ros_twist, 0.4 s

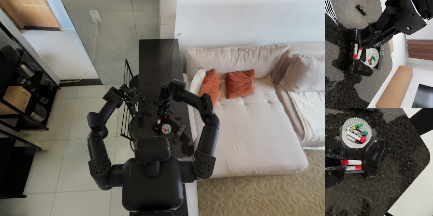R 430 -63 54, -45 19 -87, 59 80 -13, 9. L 463 32 81, -52 -71 -47, -83 54 10, 95. Camera -116 -37 1217, 48 -3 -88, -6 -100 0

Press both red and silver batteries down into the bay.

right_twist: {linear: {x: -0.001, y: 0.002, z: 0.006}, angular: {x: -0.02, y: 0.00, z: 0.00}}
right_gripper: {position: 0.022}
left_twist: {linear: {x: 0.000, y: 0.000, z: 0.000}, angular: {x: 0.00, y: 0.00, z: 0.00}}
left_gripper: {position: 0.095}
